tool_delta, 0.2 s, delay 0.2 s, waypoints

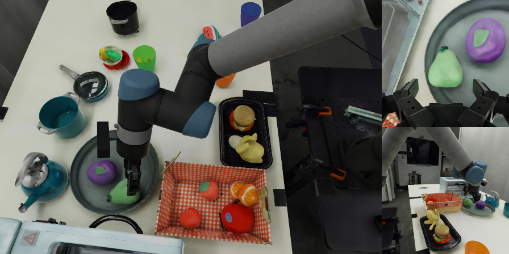R -152 665 189, -20 89 -40, -26 34 90, 85. Camera 750, 1 89 46, 100 -1 0

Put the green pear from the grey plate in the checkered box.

R503501523501499498501
